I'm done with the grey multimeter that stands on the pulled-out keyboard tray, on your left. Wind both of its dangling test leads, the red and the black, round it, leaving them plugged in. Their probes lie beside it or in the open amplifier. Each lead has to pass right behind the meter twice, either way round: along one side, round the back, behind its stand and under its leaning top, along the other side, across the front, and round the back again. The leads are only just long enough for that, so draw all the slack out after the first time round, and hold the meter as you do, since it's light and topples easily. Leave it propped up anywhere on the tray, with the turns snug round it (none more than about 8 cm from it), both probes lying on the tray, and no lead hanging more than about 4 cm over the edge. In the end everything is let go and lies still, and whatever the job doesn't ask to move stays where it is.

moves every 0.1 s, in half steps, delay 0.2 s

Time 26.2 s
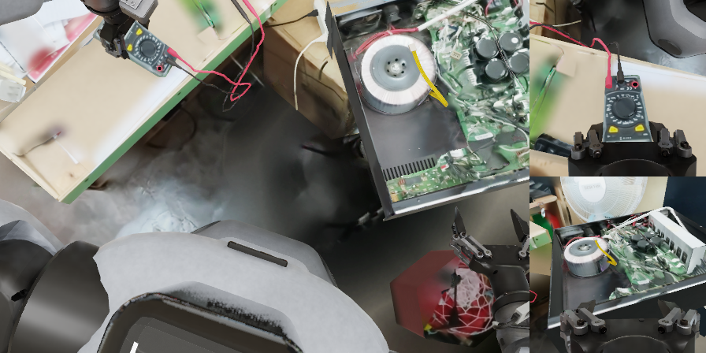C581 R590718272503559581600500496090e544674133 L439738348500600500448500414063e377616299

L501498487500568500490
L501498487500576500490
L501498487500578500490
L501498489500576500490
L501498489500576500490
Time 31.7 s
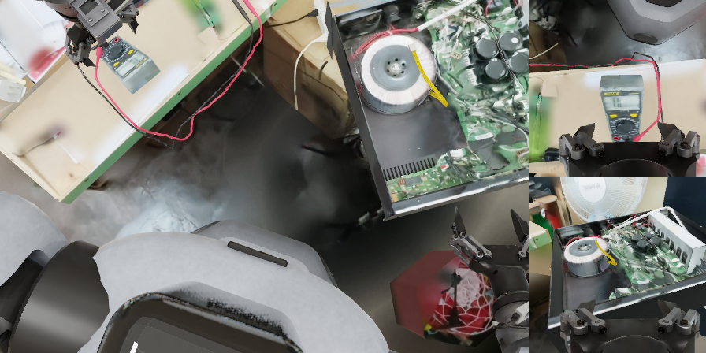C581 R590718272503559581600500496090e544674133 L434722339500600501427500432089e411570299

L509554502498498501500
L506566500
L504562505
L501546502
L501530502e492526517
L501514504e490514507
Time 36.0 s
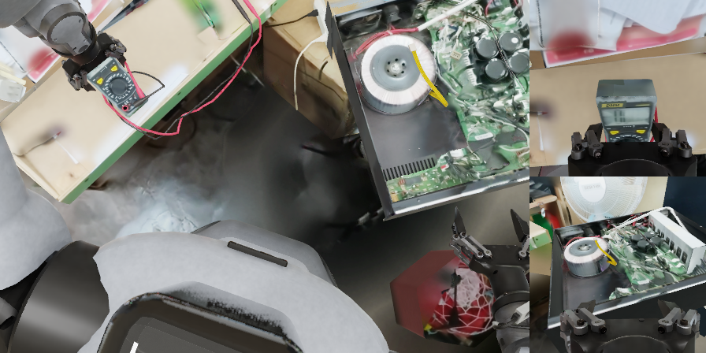C581 R590718272503559581600500496090e544674133 L426738332501600501573499568083e431575309

hold
hold
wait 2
L498472501500494500500
L501444502500488500500
L501430502502464499500
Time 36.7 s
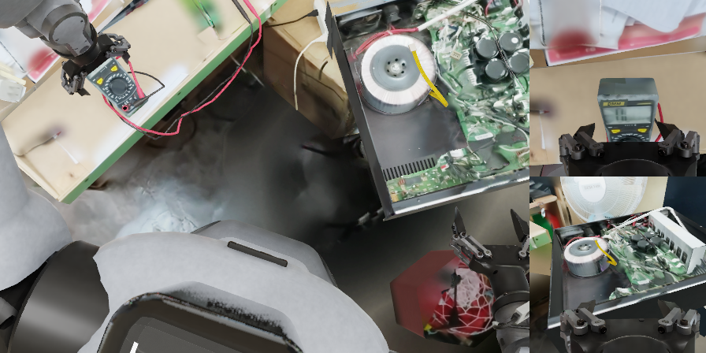C581 R590718272503559581600500496090e544674133 L426736331500600499572500569089e431573307

L500432500502442499500
L498448499501416502500
L500464500501396502500e472476467
L501482496498388501500e460488478
L505490494499384498500
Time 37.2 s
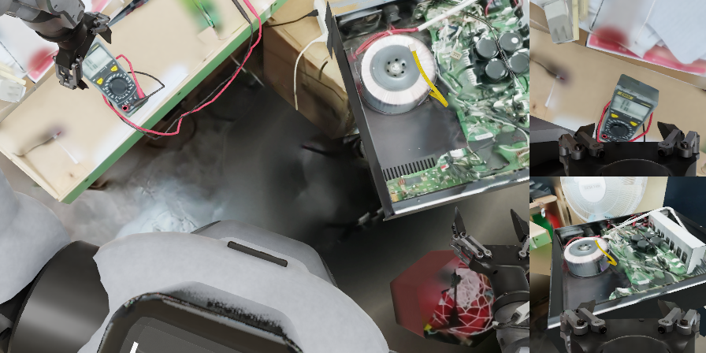C581 R590718272503559581600500496090e544674133 L425722332499600501518499598089e428564298

L503496497499384498500
L503498497499384498500
L503500495500386500500
L505500494500386500500
L505502494498386499500
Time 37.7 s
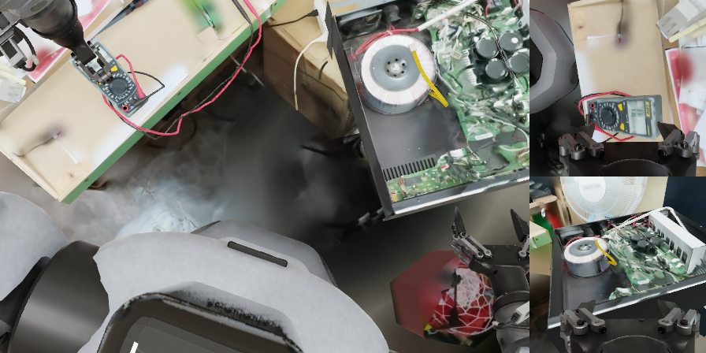C581 R590718272503559581600500496090e544674133 L426721332500600501421499561089e421563295

L503502495498384499500
L499504496498384501500
L495504497499382502500
L494508495499398502500e497504503
L496508493499416502500e484506503
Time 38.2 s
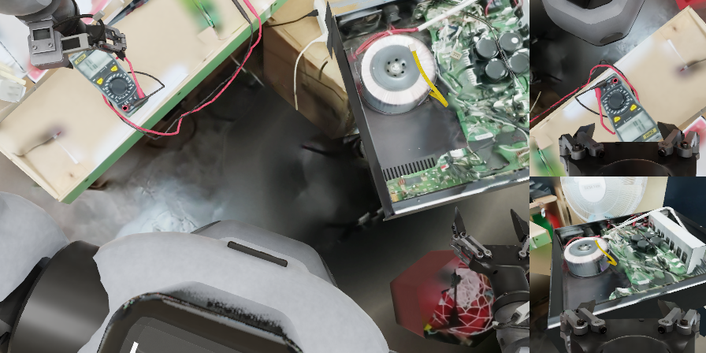C581 R590718272503559581600500496090e544674133 L427721332501600501407501463089e421563295

L504506493499458498500
L505502496499492498500
L504500499
hold
hold
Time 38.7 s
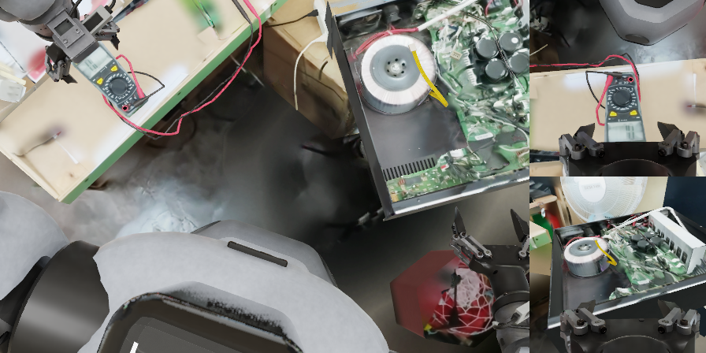C581 R590718272503559581600500496090e544674133 L426722331500600500426500432089e421565297

hold
L506528498
L508556498
L505566494
L501562498
L500546500
L500532500
L501516502
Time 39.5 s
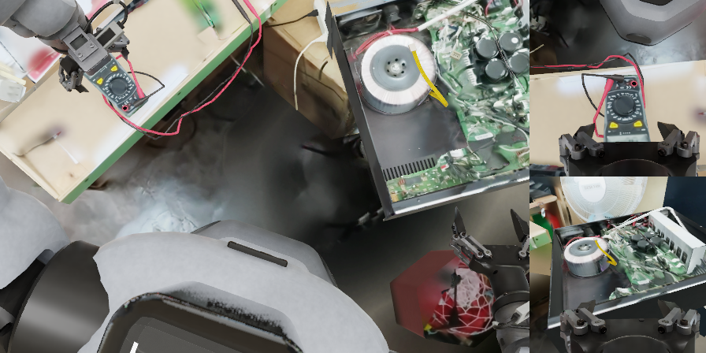C581 R590718272503559581600500496090e544674133 L427736331500600499426500432089e420572304

L501510502e491510505
L501504502500498500465e490504501
L501502502500498500465
L501500502501500502474
L499500502501500502492
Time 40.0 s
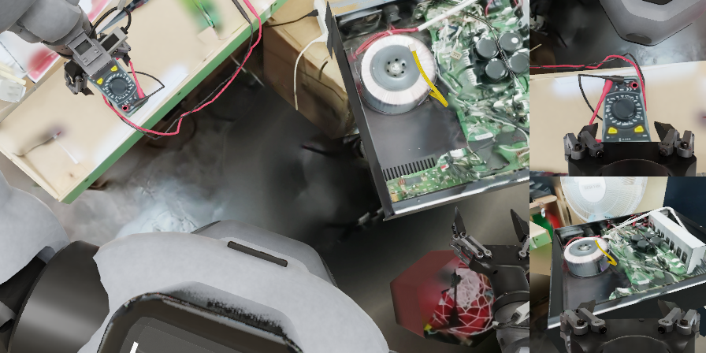C581 R590718272503559581600500496090e544674133 L428738331500600500427500432062e419575307

L498500501500500500492
L498500501500500500492
L498498501500510500490
L498498499500518500490
L498498494500538500490
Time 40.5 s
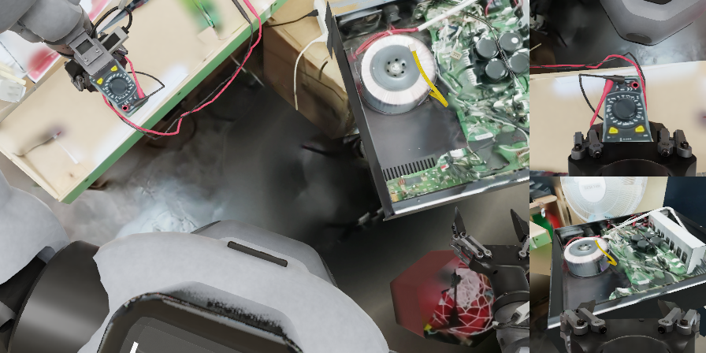C581 R590718272503559581600500496090e544674133 L428738331500600500425500434063e420575307

L497498490500554500490
L496498485500566500490
L493500483498572501490
L493500483498574501490e499498498
L494500485500574500490e495498497
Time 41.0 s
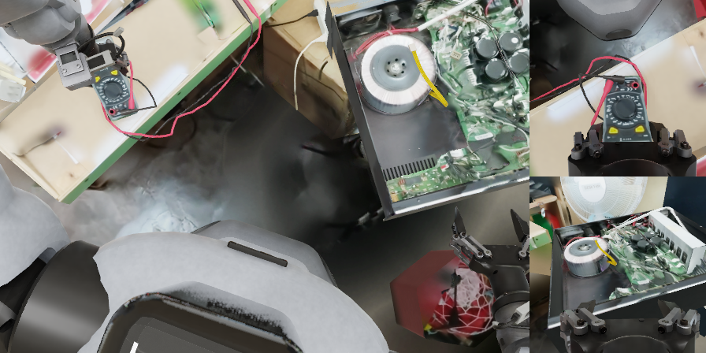C581 R590718272503559581600500496090e544674133 L427737330500600501402500479063e422574307

L496500485500572500490
L494498487498572501490
L492498488498572501490
L491500490500574500490
L490500488501574502490
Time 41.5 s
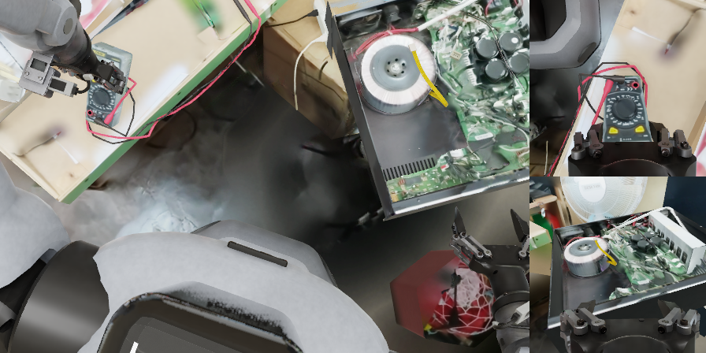C581 R590718272503559581600500496090e544674133 L425737327501600500411500546063e425574307

L490500486499574502490
L490500486498574501490e520498503
L488500489500572500490e517500501
L490500488500572500490
L490500486499574502490
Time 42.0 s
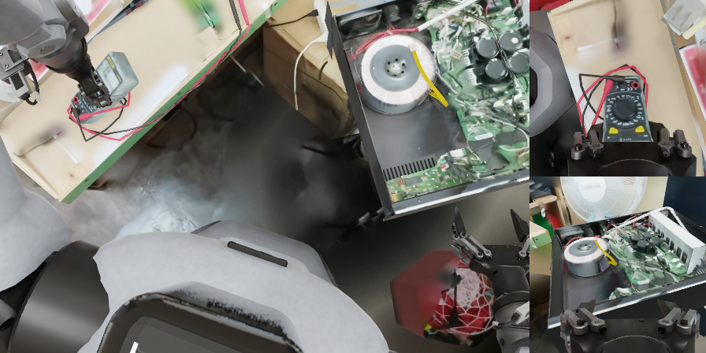C581 R590718272503559581600500496090e544674133 L423738325501600501461500592063e431574308

L488500489499574502490
L488500489501574502490e513500501
L488498489500572500490e502498499
L492498488500572500490
L490498493500572500490
